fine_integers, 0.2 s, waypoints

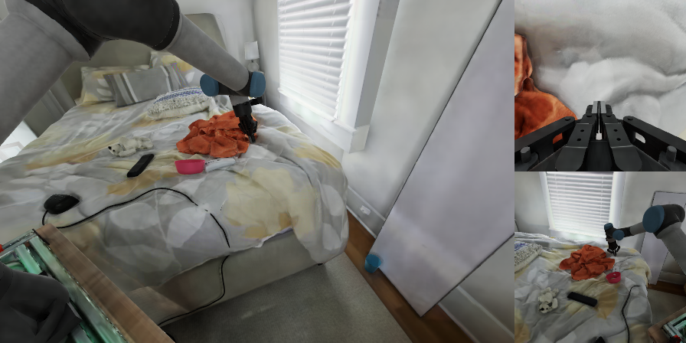R 769 98 62, -7 -29 -95, -32 -90 30, 1. Camera 126 -375 452, 66 48 -58, 53 -84 -8
76919,9837,6187,27977,-4774,-276,115

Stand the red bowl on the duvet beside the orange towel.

73977,12142,12837,28131,-3368,-629,1512
